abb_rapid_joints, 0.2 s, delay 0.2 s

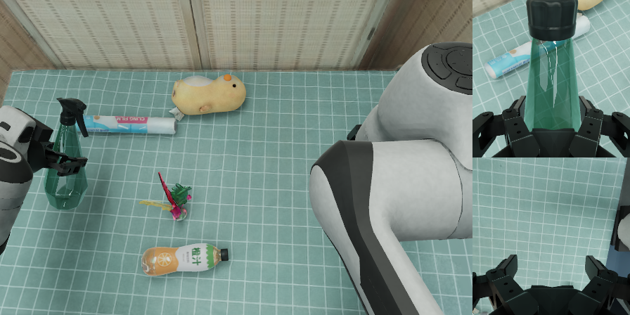R joints -1 -40 1 -154 0 112 45, 326 -254 309, -3 -1 -100, -100 0 3, 85. L joints 10 -7 2 -152 -50 156 45, 463 331 175, 36 -24 -90, -55 -83 0, 62. Camera 163 -50 884, 36 0 -93, -4 -100 -2
T_ROB_R: MoveAbsJ [-0.7,-40.1,0.8,-154.1,-0.4,112.5,45.1], vmax, fine, tool0;
T_ROB_R: g_MoveTo 85.0;
T_ROB_L: MoveAbsJ [9.8,-6.5,2.0,-152.3,-49.8,156.5,44.9], vmax, fine, tool0;
T_ROB_L: g_MoveTo 61.9;

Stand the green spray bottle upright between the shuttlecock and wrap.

T_ROB_L: MoveAbsJ [5.1,-8.2,5.8,-153.1,-77.4,147.6,76.6], vmax, fine, tool0;
T_ROB_L: g_MoveTo 21.8;
